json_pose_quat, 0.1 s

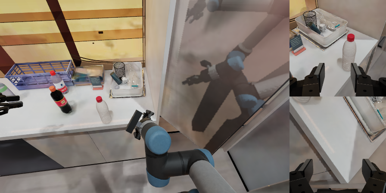R 371 -82 478, 70 14 -70, 64 -57 52, 65. L 385 389 683, 53 -67 -52, -79 -62 0, 35. Camera -8 -58 1094, 66 -8 -75, -12 -99 0
{"right": {"position": [0.371, -0.082, 0.478], "rotation": [0.118, 0.805, 0.451, 0.368], "gripper": 0.065}, "left": {"position": [0.385, 0.389, 0.683], "rotation": [0.215, 0.785, -0.381, 0.440], "gripper": 0.035}}

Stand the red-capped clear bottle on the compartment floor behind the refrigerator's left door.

{"right": {"position": [0.397, 0.030, 0.516], "rotation": [0.028, 0.806, 0.303, 0.508]}}
